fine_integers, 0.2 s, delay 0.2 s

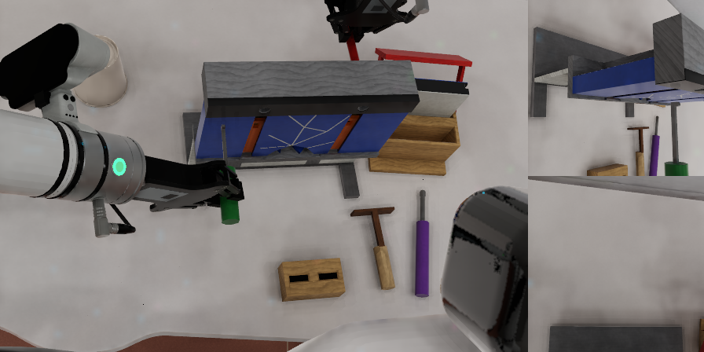R 439 -49 229, 18 0 -98, 5 -100 1, 8. L 248 104 223, 16 -70 -70, 1 -71 71, 17. Camera -2 201 860, 38 -20 -90, -8 -98 18
43870,-4931,22868,31269,736,2777,832,24791,10435,22270,23515,897,1788,1651

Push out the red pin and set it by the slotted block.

42774,-4682,26546,31477,726,2783,0,24292,14442,21997,23543,1069,1658,0
